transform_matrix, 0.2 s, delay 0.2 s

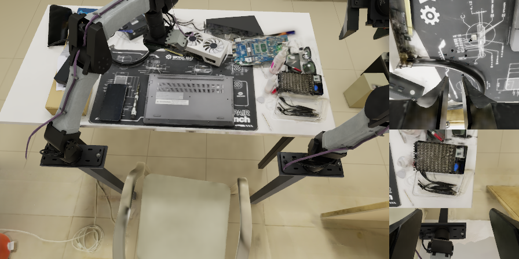R 276 -443 314, 47 -1 -88, 2 -100 2, 87. L 426 166 77, 6 -4 -100, -97 22 -7, 16. Camera -240 -13 773, 42 1 -91, 4 -100 1
right matrix: 0.883 0.019 0.468 0.276 0.027 -1.000 -0.011 -0.443 0.468 0.022 -0.883 0.314; gripper: 0.087
left matrix: -0.221 -0.973 0.062 0.426 -0.975 0.219 -0.040 0.166 0.026 -0.069 -0.997 0.077; gripper: 0.016

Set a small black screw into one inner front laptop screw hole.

right matrix: 0.883 0.019 0.468 0.276 0.027 -1.000 -0.011 -0.443 0.468 0.022 -0.884 0.314
left matrix: -0.355 -0.935 -0.007 0.437 -0.934 0.354 -0.051 0.165 0.050 -0.012 -0.999 0.025; gripper: 0.018
